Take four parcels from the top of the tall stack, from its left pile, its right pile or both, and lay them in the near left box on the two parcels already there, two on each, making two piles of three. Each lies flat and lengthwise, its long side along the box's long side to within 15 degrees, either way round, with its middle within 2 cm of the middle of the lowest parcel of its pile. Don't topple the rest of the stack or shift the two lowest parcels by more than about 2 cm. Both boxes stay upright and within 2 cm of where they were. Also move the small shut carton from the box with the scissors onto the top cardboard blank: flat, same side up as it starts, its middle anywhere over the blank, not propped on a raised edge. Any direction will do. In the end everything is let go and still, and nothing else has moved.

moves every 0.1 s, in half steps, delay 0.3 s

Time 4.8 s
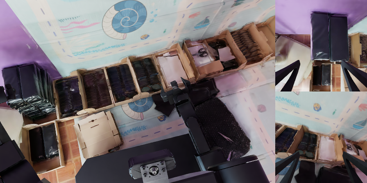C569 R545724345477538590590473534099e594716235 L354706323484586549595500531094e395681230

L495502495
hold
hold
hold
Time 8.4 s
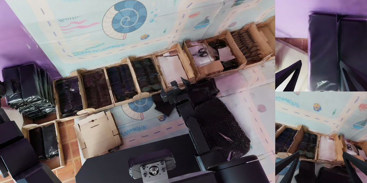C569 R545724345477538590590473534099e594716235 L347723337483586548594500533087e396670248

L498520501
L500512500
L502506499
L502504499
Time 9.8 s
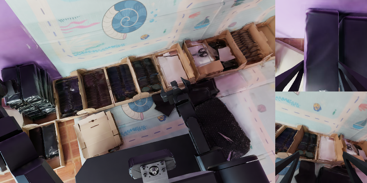C569 R545724345477538590590473534099e594716235 L346727338484586548595500533071e396667252

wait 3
L499470494
L499440487
L493440494505502505490
L494430490509504506490
L514428485505508503490
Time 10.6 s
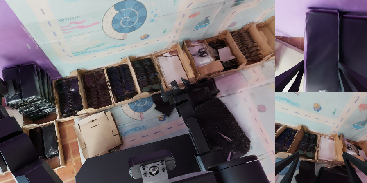C569 R545724345477538590590473534099e594716235 L349725338486588546595499532071e396668251

L518434486505510505490
L535454490509512504490
L552468490511518505490
L563488485507522506490
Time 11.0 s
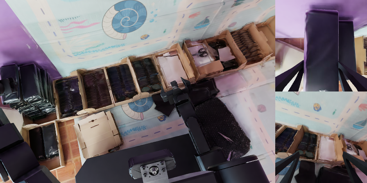C569 R545724345477538590590473534099e594716235 L352715335488587547596499528071e395673244

R492494500500492502500 L565488487507520504490
R484490498499486506500 L568480492510520502490
R485486501501484506500 L570480492510522502490
R484478504503480505500 L573488495508524502490
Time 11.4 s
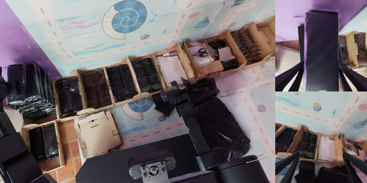C569 R545724345476538589590474535099e595715235 L363712333493585552599498516071e397680236

R478472505502476507500 L577492496508524502490
R478468507504476507500 L573492495508522502490
R476470506504476507500 L573494495508524500490
R474474504502474507500 L575494498509526498490
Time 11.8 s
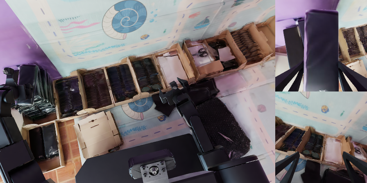C569 R540723344463539584586480547099e598714237 L377710331501582557600499501071e399685230

R476476504502476507500 L573496497508524500490e500504484
R478478507502476507500 L575500498506526499490e499502487
R474482504500474508500 L577506496504530501490
R480484505499476506500 L562502499504524499490
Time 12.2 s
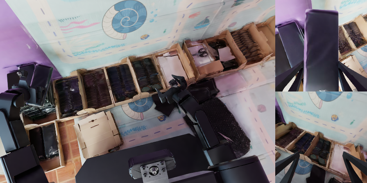C569 R534717343446534577577485562099e603712243 L391709330512579560599497484071e401689227

R482484508501476506500 L565504502507526498490
R476484506501474506500 L575508504507530496490
R480488507499478504500 L567512502503526497490
R480484507501478506500 L565512504503526497490
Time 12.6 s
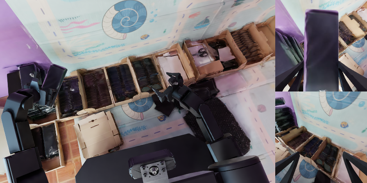C569 R528713343430530565566490575099e607709249 L404709330523576561594498467071e402690226

R476482504500474508500 L570510507505528495490
R482486506499478506500 L558512508503522495490
R483486510501478506500 L557510512503524495490
R476484504500472508500 L558506516505528495490
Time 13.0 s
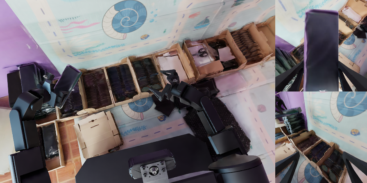C569 R522709342418525551551494586099e608706257 L419711330537573557586497448071e403691228

R482488508499480506500 L548504516503520495490
R483486512499480506500 L552510515501522494490
R477486503498472508500 L559512512503528495490
R483488512499480504500 L548508516503520495490
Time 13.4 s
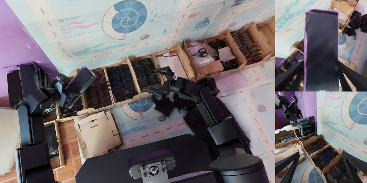C569 R516706341408519535535496594099e608703266 L431713331550570552574497433071e405692232

R484484515499482506500 L552510515503522495490
R479486503498474508500 L557514512503528497490
R481488510499480506500 L548512516501520496490
R478482513498480508500 L551508517503522497490
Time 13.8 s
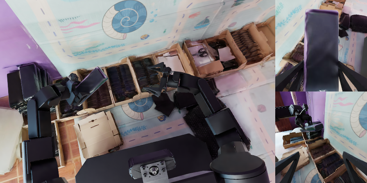C569 R511702341403513519518498598099e606700275 L443715332561565544561496421071e408692239

R470482503498472510500 L555514511503526497490
R469486507498478508500 L548510516501520496490
R471486509498486508500 L550508516501520496490e511480548
R479494501497486505500 L542510512503520497490e506474545
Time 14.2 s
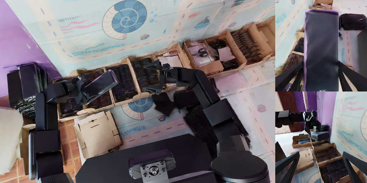C569 R508699340400509501500499600099e604696284 L455717333570563534545498411071e412692246

R479498503497486503500 L536510511502520500490
R480490505499490504500 L528506511500514498490
R486494505e497480522 L526502513500510498490
R492500500e506482516 L518502511500508498490e498476526
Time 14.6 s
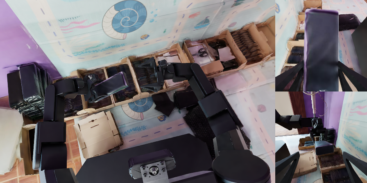C569 R504696340401503488488500599099e599693291 L465719334577560523529499404071e415689254

R498504500 L512500511500506498490e488470524
R509498506 L504504507501508506490
R508494508 L497506505499504504490
R506496508 L502504509500502500490
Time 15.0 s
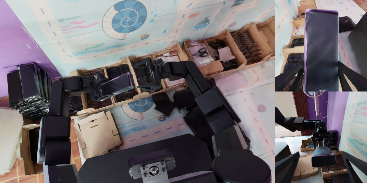C569 R501696339401501484484501599099e597691295 L473719335581556517520500402071e418688259

R505496505e512482511 L506500510500504500490e487468521
Re512482511 L512496509e482462522
R503506497 L495502505500506508490
L481502503
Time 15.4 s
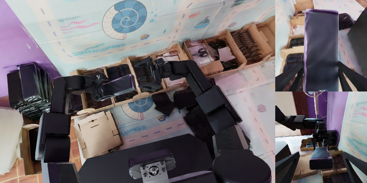C569 R501695340401501485485501599099e597690295 L475720336581556514517500401071e417686262

R496498499 L482500506
R497498497 L484496506
R496498499 L484496506
R497500497 L486498507
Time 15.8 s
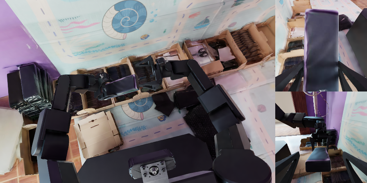C569 R503696341401502485485501599099e599688296 L477721336582557511514500401071e416682264

L493500504
hold
hold
hold
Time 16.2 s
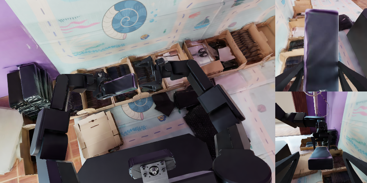C569 R502696340401502485485501599099e599688296 L476720337581557512515500401071e416681265

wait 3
R488522497502500500500
R476546496504500499500
R479536495
R475530494
R483538496e487506501
R479546495e485506501
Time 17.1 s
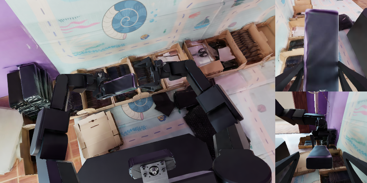C569 R500699341401504485484496599099e597689296 L475720337581557512515500401071e416681265

R480544489
R485526494
R485522494
R485522494
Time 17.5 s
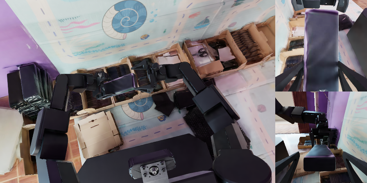C569 R497704340401502485484497599099e594690297 L475720337581557512515500401071e416681265

R483522494499500498500
R483522494
R483522494
R483524492
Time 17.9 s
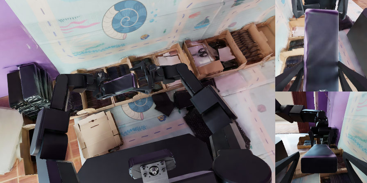C569 R495706340401503485485497599099e592691297 L475720337581557512515500401071e416681265

R487518493
R493514494
R497514497
R497514495
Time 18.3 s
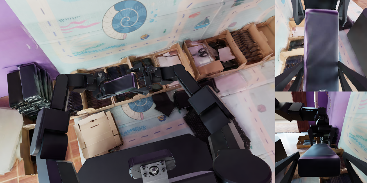C569 R492708339401503485485496599099e591691297 L475720337581557512515500401071e416681265

R495508495
R497502497
hold
hold
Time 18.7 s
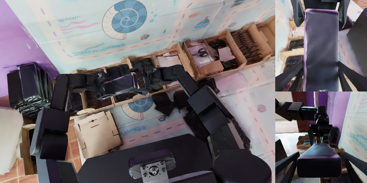C569 R492709339401503485485497599099e590691297 L475720337581557512515500401071e416681265

hold
R500500500498502500460
R500500500498502500460
R500498498500500502460
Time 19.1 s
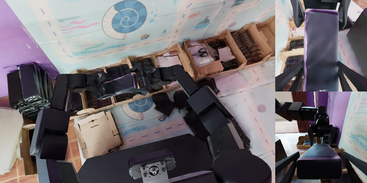C569 R491709339401503485484497599099e590692297 L475720337581557512515500401071e416681265

R500500500500500502460 L501500496
R500498500500500502460 L503500497
R500500500500500500460 L503502497
L501504496
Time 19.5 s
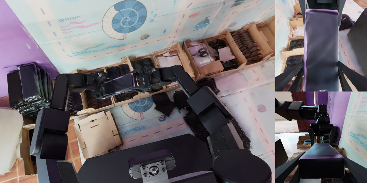C569 R491710339401503485485498599070e590692297 L475720337581557513515501401071e416681265

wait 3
L500500500500500500526
L500500500500500500526
L500500500500500500524
L500500502500498500506
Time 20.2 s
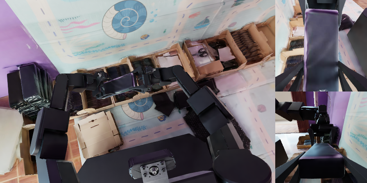C569 R491709339401503485485498599070e590692297 L475720337581557513515501401071e416681265

hold
hold
hold
L482486498
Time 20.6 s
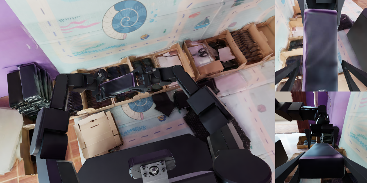C569 R491709339401503485485498599070e590692297 L475720337581557512515500401096e416681265

L465474493
R529500507500502500490 L444468492
R558500514499504498490 L437462495e449446491
R564504518499504496490 L454466501e455444499
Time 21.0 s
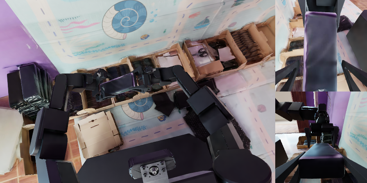C569 R491709339401503485485498599070e590692297 L474719336582556512515500401096e414680264

R580506526498512493490 L462478497502502507500
R581500524496516493490 L475480494
R584500519495518495490 L474480496
R586500519494522492490 L482484500e479462503
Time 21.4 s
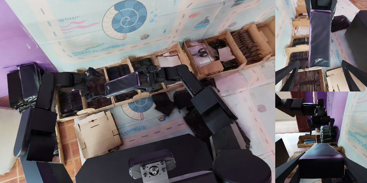C569 R498710341401504487487499599070e594691296 L463712335581557513516500401096e407673262

R584494519494524490490 L487492503e480460505
R579492513496520491490 L493502496501502506500
R581490514494522490490
R580490518494524490490
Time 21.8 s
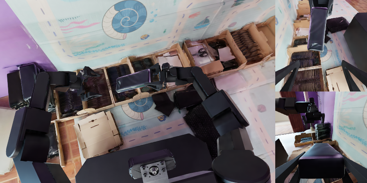C569 R512710345400508500500505600070e604690290 L460709334582555513515500401096e404669262

R576492510494520490490 Le492478506
R577492513494522490490 Le492474508
R579490513495524488490 L494500499
R578490511494520490490
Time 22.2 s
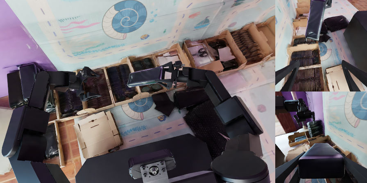C569 R526709349402514516517510598070e615689283 L460710334582556513515500401096e402666262

R576490510494520490490 L503498503
R578488517494524490490 L501498502e494478507
R574488510494520490490 L502498500e494474509
R576490510492520490490 L495502497
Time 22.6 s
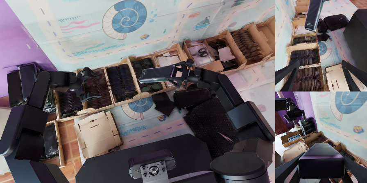C569 R539708352407521530534514593070e624685276 L460710333581558512514500401096e401663263

R577490513494522490490
R576492510495522488490
R578494511493522488490
R575492512494520490490 L500504500e496480507
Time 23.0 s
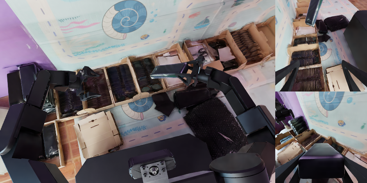C569 R553708356415528544549518585070e631681271 L460709334581557512514501401096e401661264

R575492512494520490490 Le494476507
R579496513492522490490 L497496497
R577496513492522490490 L502492500
R575498512494522490490 L504498501
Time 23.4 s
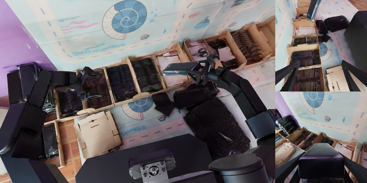C569 R565708358423535554562518576070e636677266 L461710334582556513515500401096e401660264

R577498513494520490490
R577500513492520490490
R581502516493522488490 Le498480508
R583504516493522488490 Le498480508
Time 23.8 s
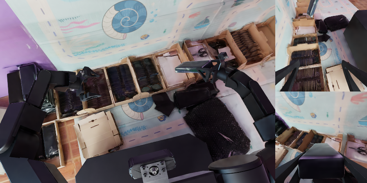C569 R581709362437543564576519562070e641673262 L460709334581557512515501401096e400658265

R585510515490524489490 L497498497
R585510515492524490490e509490490
R583510514492522490490e506492491
R584512517492522490490
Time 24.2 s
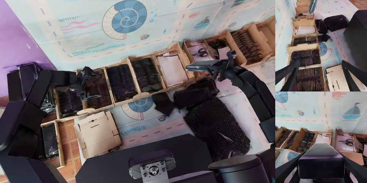C569 R592711364447549569584517552070e643670260 L460710334581557512514501401096e400656265

R581516516492522490490
R584512517492522490490
R586508517495522488490 Le499486506
R588508518495522488490 Le499484506
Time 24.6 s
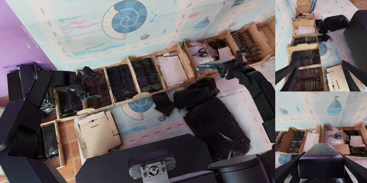C569 R608715367463557573592516535070e644669259 L460709334581557512514501401096e400655265

R587502521495522488490
R589498524495524488490 L499496504
R583500522495522488490
R584504521495522488490
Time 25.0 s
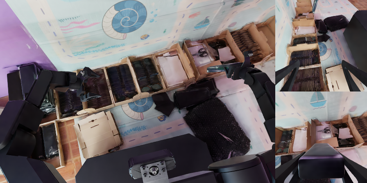C569 R622721368477563574597512520070e644669259 L460710334581557512514500401096e400654266

R580506520494520490490
R570504517494518492490
R554504513496514493490
R545500511498512493490
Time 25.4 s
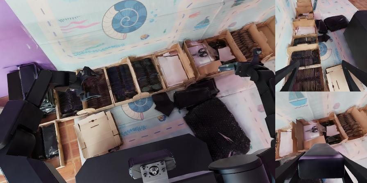C569 R636723372492568573600507505070e643669262 L460709334581557512514501401096e399654266

R537500509497510495490 Le501488506
R531498510499508496490 Le501486506
R524498510499506498490
R518500509499506498490
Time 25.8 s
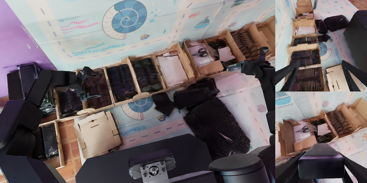C569 R646725373502570571600503495070e642668265 L460709334581557512515501401096e399653266

R517500508499506498490
R515500508 L503502497
R517500508499504498490
R517496508499506498490
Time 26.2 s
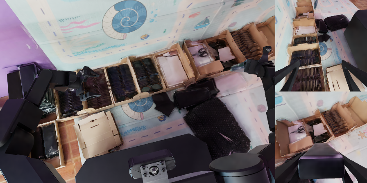C569 R650725374506571570600501491070e642668267 L460709334581557512515501401096e399652267

R506494508
R502494507
R503494505
R503494505
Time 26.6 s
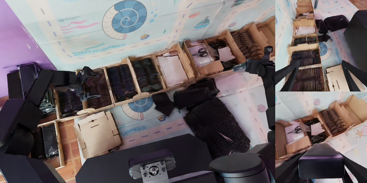C569 R653726375508572569599500488070e641668268 L460709334581557512515501401096e399652267

R501494506
R501494506
R501494504
R501496502
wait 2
R492508525502500499490
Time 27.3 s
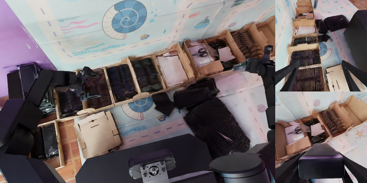C569 R653726375509572569599500488070e640668269 L460710334581557512515501401096e399652267

R482518547505500497490
R469532560506502501490
R466546555504502501490
R478552538
R487550526
R488538507
